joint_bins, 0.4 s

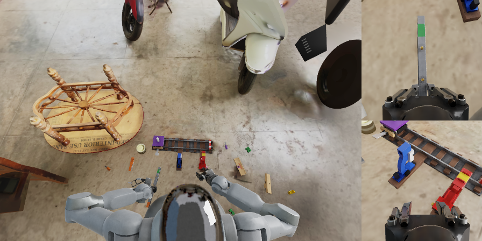R joints -50 41 -30 107 51 -33 22, 364 -105 151, 47 33 -82, 57 -82 0, 50. L joints 33 -31 60 -103 -88 17 -39, 259 237 71, 24 -6 -97, -25 -97 0, 16. Camera 46 17 1541, 47 1 -88, 0 -100 -1

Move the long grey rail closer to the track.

128 128 128 128 128 128 128 133 129 121 129 138 130 126 131 0
